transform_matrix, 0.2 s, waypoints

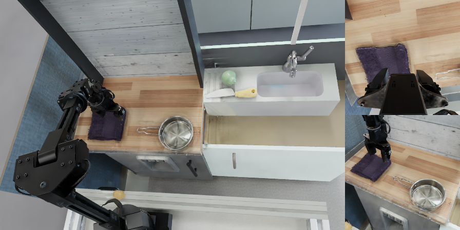R 283 95 48, 0 1 -100, -17 -99 -1, 52. Camera -4 -249 703, 39 23 -89, 9 -97 -22
matrix: 0.985 -0.172 -0.001 0.283 -0.172 -0.985 0.008 0.095 -0.002 -0.008 -1.000 0.048; gripper: 0.052

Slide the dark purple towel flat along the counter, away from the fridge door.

matrix: 0.984 -0.179 -0.004 0.282 -0.179 -0.984 0.000 0.116 -0.004 0.000 -1.000 0.047; gripper: 0.053
